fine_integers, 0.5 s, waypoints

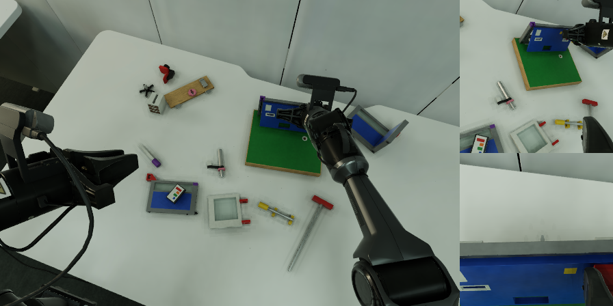R 582 -68 106, 62 9 -78, 15 -99 1, 16. L 263 187 361, 71 -43 -56, -16 -87 46, 24. Camera 164 -1 733, 38 13 -92, 31 -95 0
58225,-6844,10585,-29184,-2212,-10237,1564,26251,18659,36054,24049,636,10717,2384

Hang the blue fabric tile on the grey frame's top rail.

58111,-7173,10275,-28956,-2156,-10748,0,26249,18658,36049,24063,618,10724,2396
